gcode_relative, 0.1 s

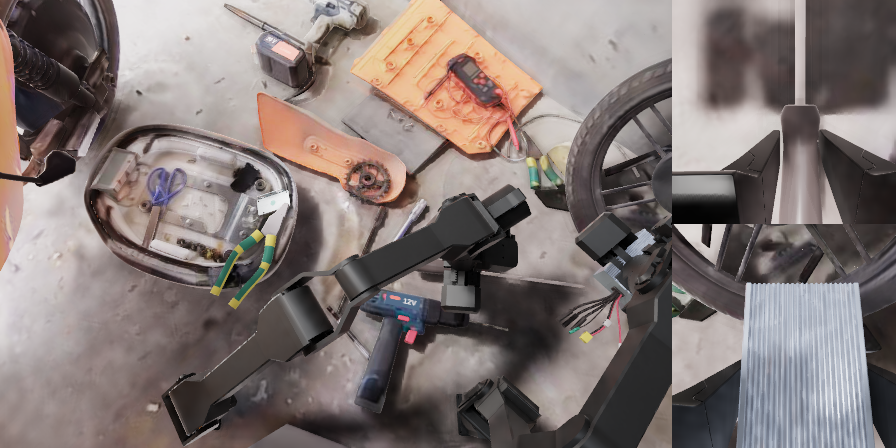R 214 -436 183, 37 -40 -84, -74 -67 0, 60. L 248 -220 34, -3 -26 -96, -99 11 0, 20. Camera 32 1 853, 34 1 -94, 2 -100 -1

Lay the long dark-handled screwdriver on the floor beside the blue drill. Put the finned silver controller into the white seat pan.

T1 G91 G1 X0.0 Y0.0 Z0.0 A0.0 B0.0 C0.0 S19.3
T2 G91 G1 X0.0 Y-0.1 Z-2.0 A0.0 B0.0 C0.0 S0.0
